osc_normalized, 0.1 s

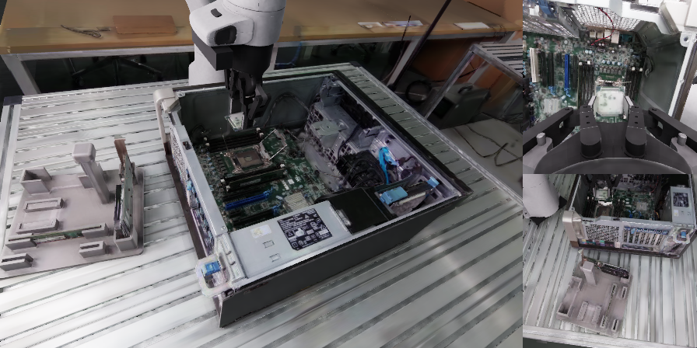R 241 126 166, -2 -1 -100, -75 -66 2, 40. Camera 669 199 492, -66 -1 -75, -19 97 15

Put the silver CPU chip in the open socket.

[-0.030, 0.030, -0.060, -0.001, -0.002, -0.045, 0.30]
